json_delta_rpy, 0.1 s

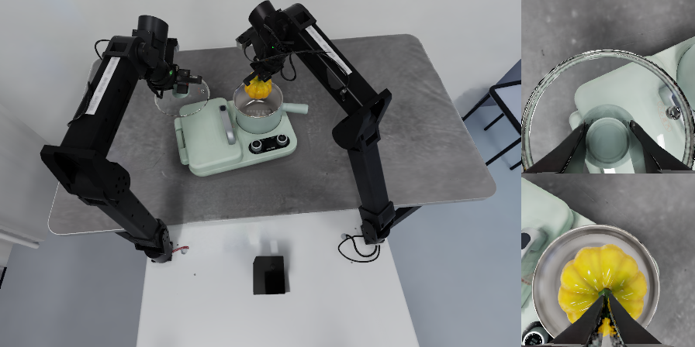R 419 -19 231, 37 25 -90, 65 -76 6, 2. L 392 211 242, 49 -11 -86, -22 -97 0, 30. Camera -195 21 816, 46 -2 -89, -8 -100 -2

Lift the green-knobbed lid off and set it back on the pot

{"right": {"position": {"x": -0.1, "y": 0.9, "z": -7.3}, "rotation": {"roll": -0.5, "pitch": 0.8, "yaw": 0.0}, "grip": 0.00}, "left": {"grip": 0.00}}
